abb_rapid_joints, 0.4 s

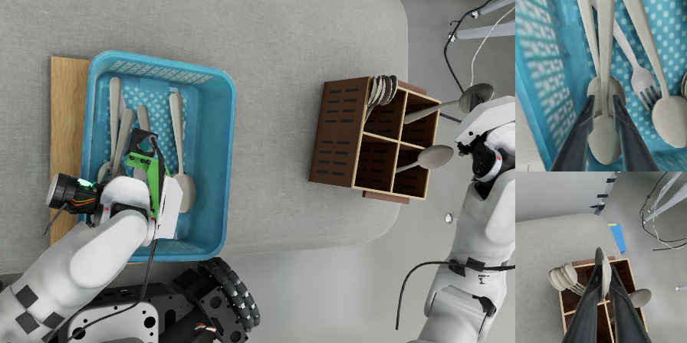R joints -55 -60 21 4 34 -24 76, 372 -378 298, 65 -48 -59, -39 -87 29, 7. L joints -36 18 -50 0 -32 33 71, 276 56 59, 34 -14 -93, -28 -96 4, 17. Camera 312 193 716, -5 -47 -88, -1 -88 48
T_ROB_R: MoveAbsJ [-55.1,-60.1,20.5,3.8,33.9,-23.8,75.6], vmax, fine, tool0;
T_ROB_R: g_MoveTo 6.8;
T_ROB_L: MoveAbsJ [-35.6,18.5,-49.9,0.1,-32.5,33.4,70.6], vmax, fine, tool0;
T_ROB_L: g_MoveTo 16.9;

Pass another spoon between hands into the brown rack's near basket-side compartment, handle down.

T_ROB_R: MoveAbsJ [-46.2,-50.6,28.6,9.7,21.2,-38.7,68.2], vmax, fine, tool0;
T_ROB_R: g_MoveTo 0.0;
T_ROB_L: MoveAbsJ [-33.4,15.0,-47.6,7.6,-31.8,28.7,67.0], vmax, fine, tool0;
T_ROB_L: g_MoveTo 13.4;
